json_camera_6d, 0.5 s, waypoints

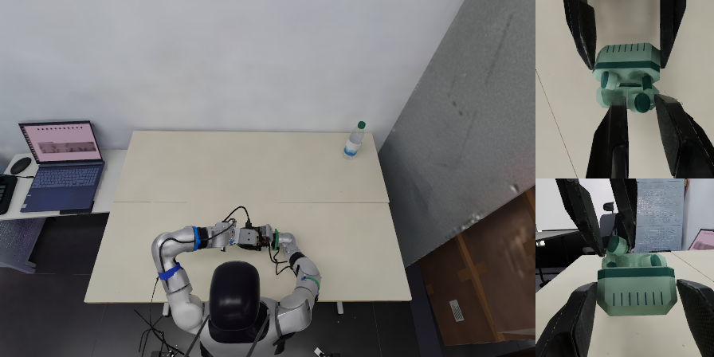R -99 220 1099, -98 -9 -16, -1 -84 54, 53. L -126 216 1062, 5 32 95, -9 95 -31, 18. Camera 1150, 2 -52 -85
{"right": {"position": [-0.099, 0.220, 1.099], "rotation": [0.185, -0.530, -0.828, -0.014, -0.844, 0.537], "gripper": 0.053}, "left": {"position": [-0.126, 0.216, 1.062], "rotation": [0.995, 0.065, -0.078, -0.086, 0.946, -0.311], "gripper": 0.018}}

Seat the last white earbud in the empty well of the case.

{"right": {"position": [-0.099, 0.220, 1.099], "rotation": [0.186, -0.529, -0.828, -0.015, -0.844, 0.536], "gripper": 0.012}, "left": {"position": [-0.118, 0.220, 1.068], "rotation": [0.995, 0.065, -0.079, -0.088, 0.943, -0.321], "gripper": 0.000}}
